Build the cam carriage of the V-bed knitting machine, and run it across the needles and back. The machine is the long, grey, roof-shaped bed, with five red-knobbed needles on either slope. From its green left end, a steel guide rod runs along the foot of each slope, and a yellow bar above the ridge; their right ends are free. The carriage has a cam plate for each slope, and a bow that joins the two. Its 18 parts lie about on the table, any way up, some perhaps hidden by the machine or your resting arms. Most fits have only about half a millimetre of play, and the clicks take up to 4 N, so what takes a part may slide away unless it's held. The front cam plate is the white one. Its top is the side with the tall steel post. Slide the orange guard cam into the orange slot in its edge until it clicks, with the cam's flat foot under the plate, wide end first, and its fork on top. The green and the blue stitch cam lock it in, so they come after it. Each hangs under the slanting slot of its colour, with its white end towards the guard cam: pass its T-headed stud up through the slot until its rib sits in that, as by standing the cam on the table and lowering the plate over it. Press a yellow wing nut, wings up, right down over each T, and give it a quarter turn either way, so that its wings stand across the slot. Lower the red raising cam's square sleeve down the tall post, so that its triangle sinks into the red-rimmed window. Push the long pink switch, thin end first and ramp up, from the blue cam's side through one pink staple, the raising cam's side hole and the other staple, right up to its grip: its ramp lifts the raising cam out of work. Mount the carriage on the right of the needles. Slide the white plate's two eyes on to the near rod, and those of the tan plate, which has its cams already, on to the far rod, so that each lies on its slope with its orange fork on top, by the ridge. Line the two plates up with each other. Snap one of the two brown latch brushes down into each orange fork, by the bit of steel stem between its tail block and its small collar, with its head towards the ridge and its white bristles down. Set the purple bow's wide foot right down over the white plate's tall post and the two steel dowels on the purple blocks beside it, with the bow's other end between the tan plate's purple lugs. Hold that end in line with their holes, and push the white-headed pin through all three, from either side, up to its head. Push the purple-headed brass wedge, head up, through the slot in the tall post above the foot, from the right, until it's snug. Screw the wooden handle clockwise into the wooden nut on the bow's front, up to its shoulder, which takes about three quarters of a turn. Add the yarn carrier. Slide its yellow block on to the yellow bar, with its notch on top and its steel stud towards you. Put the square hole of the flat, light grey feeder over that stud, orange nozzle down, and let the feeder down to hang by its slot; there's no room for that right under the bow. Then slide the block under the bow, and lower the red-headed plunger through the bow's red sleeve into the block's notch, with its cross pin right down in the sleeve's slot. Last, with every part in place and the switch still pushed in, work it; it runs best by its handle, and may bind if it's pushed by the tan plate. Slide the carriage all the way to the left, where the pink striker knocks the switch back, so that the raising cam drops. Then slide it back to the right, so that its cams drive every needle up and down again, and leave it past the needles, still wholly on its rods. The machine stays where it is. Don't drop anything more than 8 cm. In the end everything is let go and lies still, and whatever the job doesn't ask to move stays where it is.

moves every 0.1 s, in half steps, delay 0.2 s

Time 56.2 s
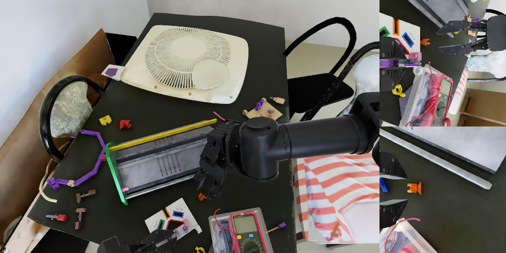C554 R508670308481596481574501432035e595583299 L485664275574550545552500414011e388584197

R496516498
R498512500
R498506500e492490503
Re494488501
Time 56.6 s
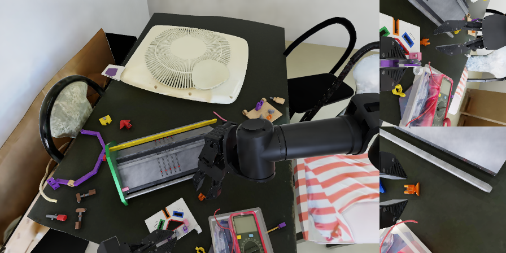C554 R508673308482596481574501433035e594583300 L485664275574550545552500414011e388584197

hold
hold
hold
hold
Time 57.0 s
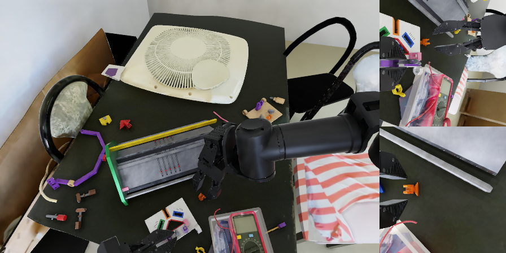C554 R507673308482596481574501433035e593582300 L485664275574550545552500414011e388584197

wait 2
R498512498500500498500
R497520496500502498500
R499522494
R501518494
R499516496
R498514498
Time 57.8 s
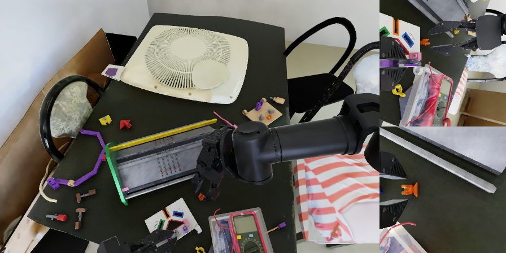C554 R507676307482597481574500433035e592584300 L485664275574550545552500414011e388584197

R498516498
R499516496
R501514496
R500508498
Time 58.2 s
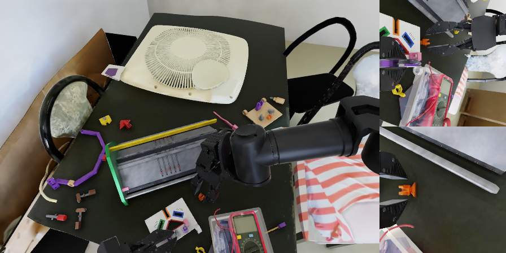C554 R506679307482597481574500433035e591585300 L485664275574550545552500414011e388584197

R500504500
hold
hold
hold
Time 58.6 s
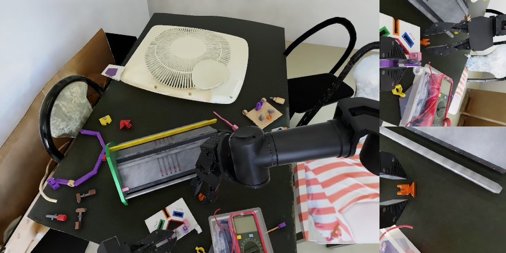C554 R506680307482597481574500433035e591585300 L485664275574550545552500414011e388584197

R502504498500502500464
R502504498500504500464
R502502498500502500473
R502500498500502500483
R502500498500500500483
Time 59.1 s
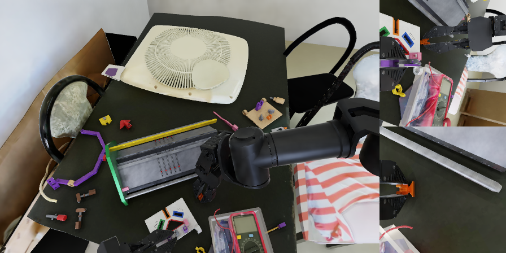C554 R506680307482597482573501432017e591586300 L485664275574550545552500414011e388584197

R502500498500500500483
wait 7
R500482500
R500462500
R490438501500508500490
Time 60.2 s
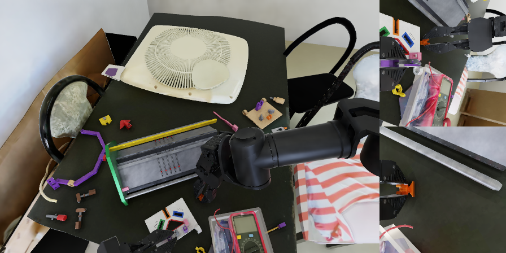C554 R507680306482597481573500431018e591584300 L485664275574550545552500414011e388584197

R484424502500516500490
R478434499502526500490
R476450499502534502490
R475462493500536502490
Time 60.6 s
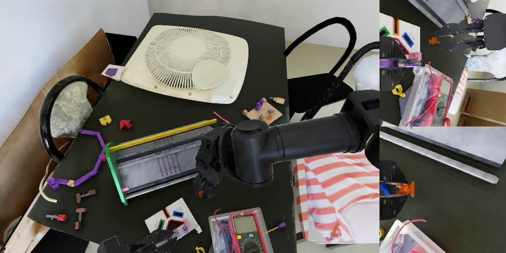C554 R505667307481597484564500423017e591581300 L485664275574550545552500414011e388584197

R473466493500536502490
R469468490500536502490
R469472490500536502490e461514503
R467476490498536502490e455520502
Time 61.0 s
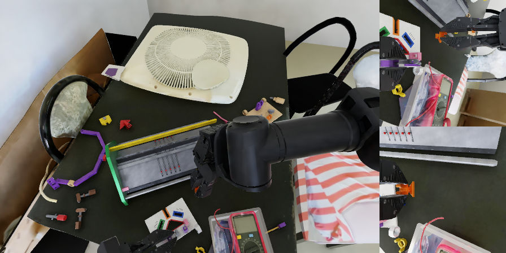C554 R501660306477597491537500407017e585583301 L485664275574550545552500414011e388584197

R467476494498536502490
R465482490498538502490
R463484489498538502490e456468500
R464482499500544500490e458466501
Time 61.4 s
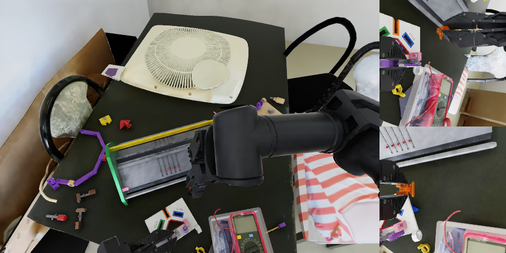C554 R495658304475597496513500401017e578584301 L485664275574550545552500414011e388584197

R462480501500548500490e464464499
R460486499500550500490
R462490501500552500490
R469498504500550498490e486452498
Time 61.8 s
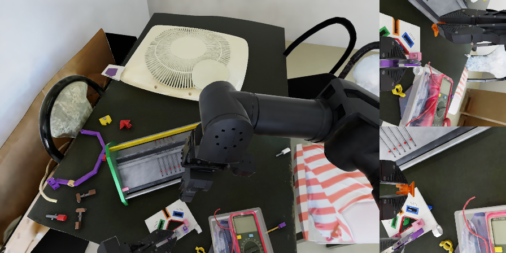C554 R488655302474596503485499401017e573578301 L485664275574550545552500414011e388584197

R477506505502542496490e488466497
R477508503502538496490
R474510495500538500490
R474514495500538500490
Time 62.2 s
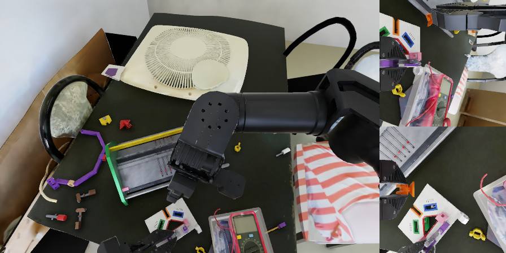C554 R484656303477597510458500409017e570574301 L485664275574550545552500414011e388584197

R477518491500536500490
R477522491500536500490
R479524489498538500490
R481526490498538500490e490546499
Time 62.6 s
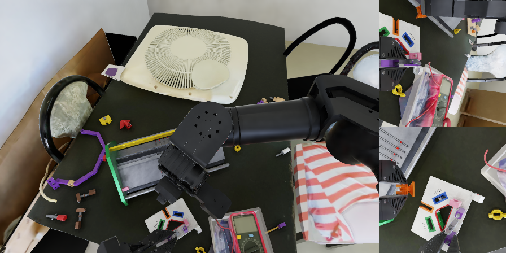C554 R478659303481597518432500427017e569577301 L485664275574550545552500414011e388584197

R481528490498536500490e490552497
R484518486498520502490
R487516488498510502490
R491516495500508500490
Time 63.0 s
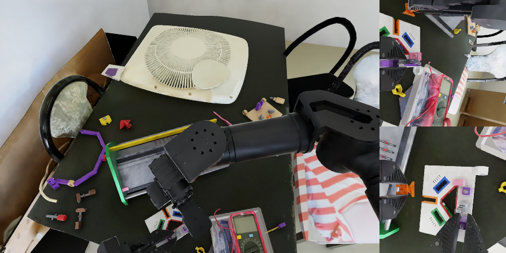C554 R476664302486597521419500441017e568583300 L485664275574550545552500414011e388584197

R493518495500506500490
R492516497500506500490
R492514499500506500490e494526497
R492514497500506500490e495528495
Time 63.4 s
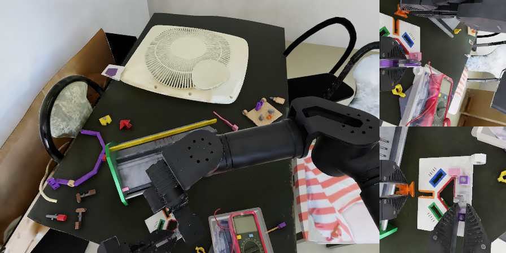C554 R475667302487597522416501446017e566587300 L485664275574550545552500414011e388584197

R491516495498506502490
R492510497
R494504499
R496500499
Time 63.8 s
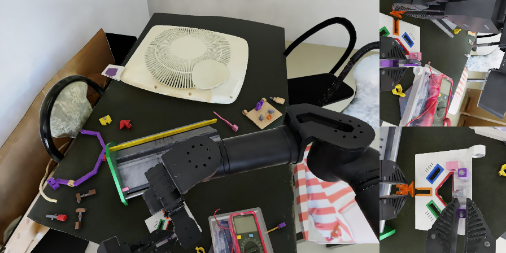C554 R474669301487597522414500448017e566589300 L485664275574550545552500414011e388584197

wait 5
R499500496
R499500494
R501500490
R501500490
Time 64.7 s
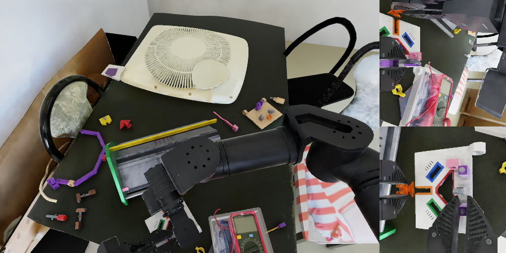C554 R474669301487597522414500449018e566590299 L485664275574550545552500414011e388584197

R505500489
R510500487
R512500485e512518500
R512500485e512518500
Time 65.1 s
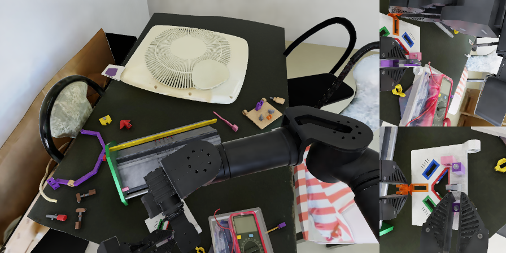C554 R474669298487597522414500448018e566591299 L485664275574550545552500414011e388584197

R510500481
R512500483
R510500483
R510500483
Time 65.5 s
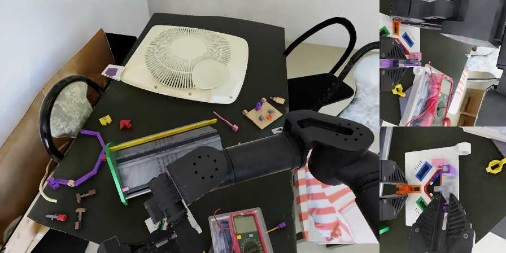C554 R476669295487597522414500449017e568593299 L485664275574550545552500414011e388584197

R505500489
R505502489
R506502487498500500490
R508502485
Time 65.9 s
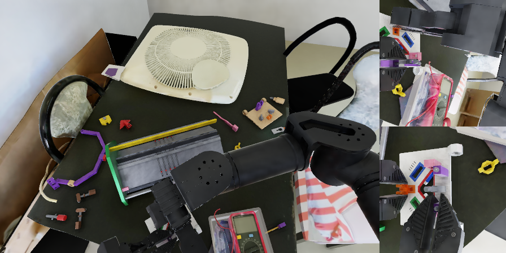C554 R478669293487597522414500449018e570593299 L485664275574550545552500414011e388584197

R508502483
R506502487
R503500492
R501500494
